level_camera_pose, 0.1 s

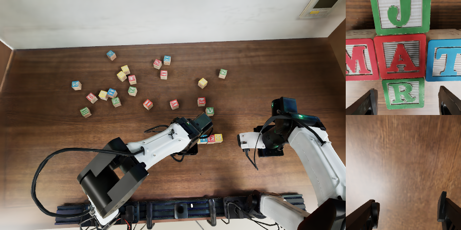R 312 702 151, 0 100 -1, -6 1 100, 61. L 36 765 147, 0 100 0, 100 0 5, 57. Camera 794, 0 93 36, 100 0 0
R578676288500600499494501600061 L509691287500600500600500505057

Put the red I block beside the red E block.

R578676288500600500494500600062 L509684284502600501600498506058
